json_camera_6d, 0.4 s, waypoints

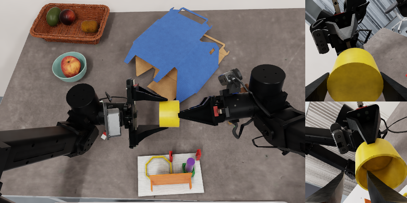R 69 31 536, -99 15 6, 6 0 100, 28. L 25 29 570, 100 0 -6, 2 96 27, 64. Camera 710, -5 -50 -87
{"right": {"position": [0.069, 0.031, 0.536], "rotation": [-0.150, -0.989, 0.012, 0.057, 0.004, 0.998], "gripper": 0.028}, "left": {"position": [0.025, 0.029, 0.570], "rotation": [-0.062, 0.270, -0.961, 0.020, 0.963, 0.269], "gripper": 0.064}}

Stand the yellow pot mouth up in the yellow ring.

{"right": {"position": [0.055, 0.032, 0.538], "rotation": [-0.134, -0.991, 0.020, 0.067, 0.011, 0.998], "gripper": 0.023}, "left": {"position": [0.024, 0.030, 0.570], "rotation": [-0.055, 0.272, -0.961, 0.019, 0.962, 0.271], "gripper": 0.052}}
